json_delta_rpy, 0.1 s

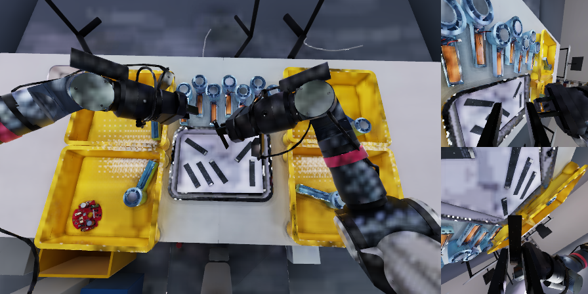R 330 -7 153, -2 79 -61, -72 41 56, 19. L 378 84 151, 17 -71 -69, -1 -70 72, 33. Camera 137 -11 622, 28 1 -96, 3 -100 0

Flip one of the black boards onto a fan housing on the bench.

{"right": {"position": {"x": 0.4, "y": -0.4, "z": 1.6}, "rotation": {"roll": 1.2, "pitch": 1.4, "yaw": -0.9}, "grip": 0.00}, "left": {"position": {"x": -6.2, "y": -1.2, "z": 3.4}, "rotation": {"roll": -2.8, "pitch": 0.5, "yaw": 0.5}, "grip": 0.71}}
